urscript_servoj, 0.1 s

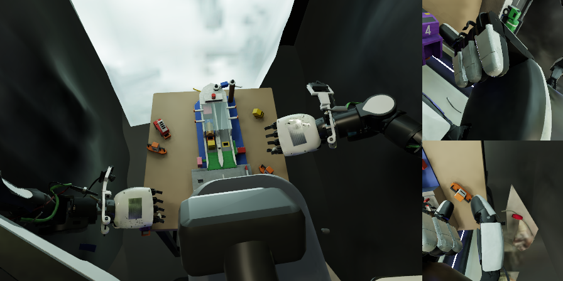R joints -16 -40 60 -106 62 -8, 367 -183 125, -25 0 -97, 5 -100 -1, 28, tips 43 100 66, 46 46 72, 22 75 5, 35 74 -9, 46 75 -28. L joints 86 -39 44 42 -71 76, 226 209 26, -33 -10 -94, 9 -99 8, 41, tips 38 -107 74, 39 -40 76, 22 -73 14, 35 -74 -2, 50 -73 -16. Camera 22 43 765, 51 -3 -86, -4 -100 1
servoj([-0.2762, -0.6968, 1.0489, -1.8561, 1.0779, -0.1457]) # right
rq_move(179) # right
set_thumb([0.043, 0.100, 0.066]) # right
set_index([0.046, 0.046, 0.072]) # right
set_middle([0.022, 0.075, 0.005]) # right
set_ring([0.035, 0.074, -0.009]) # right
set_little([0.046, 0.075, -0.028]) # right
servoj([1.4999, -0.6829, 0.7766, 0.7285, -1.2316, 1.3319]) # left
rq_move(143) # left
set_thumb([0.038, -0.107, 0.074]) # left
set_index([0.039, -0.040, 0.076]) # left
set_middle([0.022, -0.073, 0.014]) # left
set_ring([0.035, -0.074, -0.002]) # left
set_little([0.050, -0.073, -0.016]) # left

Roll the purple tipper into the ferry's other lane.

rq_move(170) # right
set_index([0.046, 0.047, 0.072]) # right
servoj([1.5058, -0.6892, 0.7798, 0.7265, -1.2379, 1.3338]) # left
rq_move(255) # left
set_thumb([0.039, -0.102, 0.072]) # left
set_index([0.039, -0.045, 0.074]) # left
